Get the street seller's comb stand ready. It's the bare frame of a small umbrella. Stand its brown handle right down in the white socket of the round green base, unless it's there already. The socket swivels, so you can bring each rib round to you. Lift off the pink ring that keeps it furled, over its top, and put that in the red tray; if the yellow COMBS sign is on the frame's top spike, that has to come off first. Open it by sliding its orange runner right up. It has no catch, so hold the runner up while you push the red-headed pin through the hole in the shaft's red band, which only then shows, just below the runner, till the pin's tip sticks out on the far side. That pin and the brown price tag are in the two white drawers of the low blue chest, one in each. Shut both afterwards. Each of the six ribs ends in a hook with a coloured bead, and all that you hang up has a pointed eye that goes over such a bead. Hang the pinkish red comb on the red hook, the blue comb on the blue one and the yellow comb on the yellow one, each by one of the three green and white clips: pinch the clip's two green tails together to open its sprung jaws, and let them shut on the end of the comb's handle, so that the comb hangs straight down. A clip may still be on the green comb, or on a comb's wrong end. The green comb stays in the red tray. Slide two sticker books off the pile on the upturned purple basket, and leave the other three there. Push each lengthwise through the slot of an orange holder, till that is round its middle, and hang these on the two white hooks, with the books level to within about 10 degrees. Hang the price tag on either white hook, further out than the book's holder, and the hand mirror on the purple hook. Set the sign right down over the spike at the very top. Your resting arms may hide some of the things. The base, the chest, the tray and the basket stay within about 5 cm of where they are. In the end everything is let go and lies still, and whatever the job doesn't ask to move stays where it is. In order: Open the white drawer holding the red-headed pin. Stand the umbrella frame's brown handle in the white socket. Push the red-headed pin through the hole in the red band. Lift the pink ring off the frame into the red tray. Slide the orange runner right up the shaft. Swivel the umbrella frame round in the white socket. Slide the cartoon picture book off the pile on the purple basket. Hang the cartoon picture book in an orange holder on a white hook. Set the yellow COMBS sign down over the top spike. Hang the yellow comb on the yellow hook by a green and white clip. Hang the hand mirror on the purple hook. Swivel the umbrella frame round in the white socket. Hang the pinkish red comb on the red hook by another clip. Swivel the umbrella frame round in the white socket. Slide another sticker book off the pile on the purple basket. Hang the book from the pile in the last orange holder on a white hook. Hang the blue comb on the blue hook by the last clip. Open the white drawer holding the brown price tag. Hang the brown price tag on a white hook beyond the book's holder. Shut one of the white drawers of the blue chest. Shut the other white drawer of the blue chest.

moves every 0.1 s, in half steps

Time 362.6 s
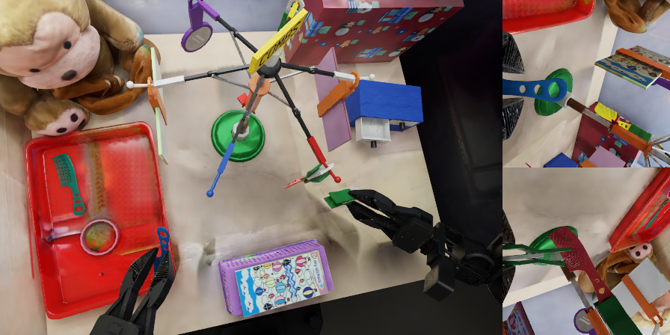C576 R576647262418529548505419558018e669576179 L484646232536535587590463478022e480582103

R392466463553450496490e470556519 L638514407481534562490
R391466471551452496490e465558528 L602490451484522552490
R388462477551454496490 L581490463487514539490e463448486
R383462482551454496490 L546494481494508519490e460472497
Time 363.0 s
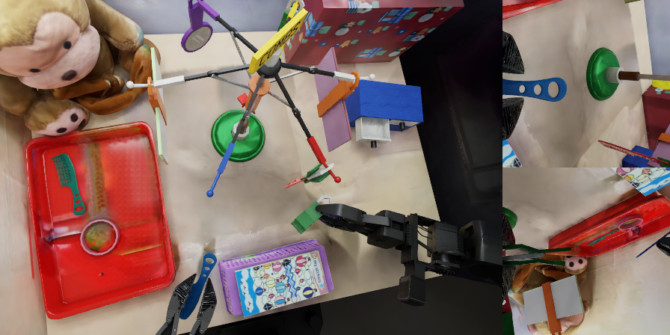C576 R554642254405520525485404524018e662587185 L501646222530556577594493468022e476568096

R379460484551452498490 L529494489498506502490
R378460490551454498490 L506500497
R378462492549454496490 L504500496
R400466492538464498490 L504502498e481498504
